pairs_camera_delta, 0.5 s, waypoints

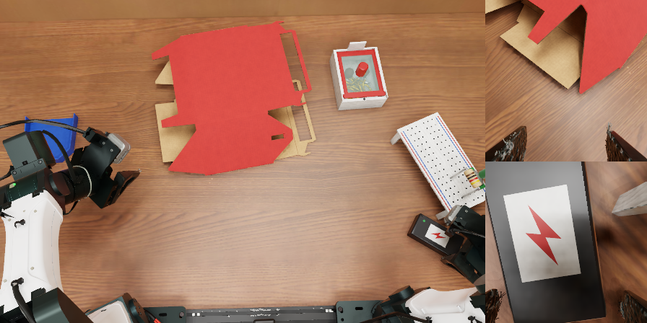R 457 182 877, -22 15 96, 66 -70 26, 76. L -233 10 811, 48 -24 84, 74 63 -24, 53. Camera 910, 0 -33 -94

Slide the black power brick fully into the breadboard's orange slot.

R: position x=-12 y=-4 z=+8 rotation rx=+1.9 ry=-1.7 rz=+1.8 grip=+1 | L: position x=+0 y=+0 z=+0 grip=-1
